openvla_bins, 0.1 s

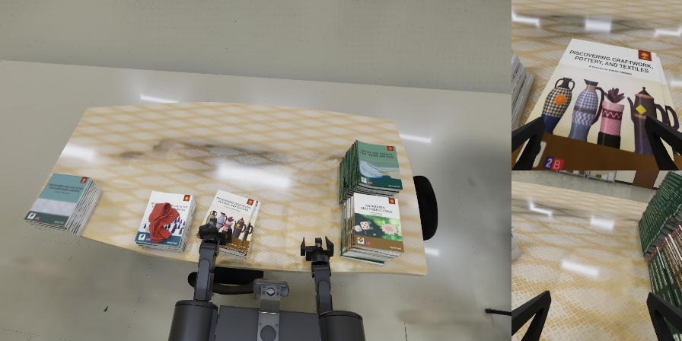R 266 310 1352, 2 -60 80, 100 -6 -7, 94. L -168 257 1381, 13 -42 90, 99 7 -11, 99. Camera 1474, 2 -57 -82

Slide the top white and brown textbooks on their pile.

119 130 127 133 130 115 225 126 123 133 115 135 130 253
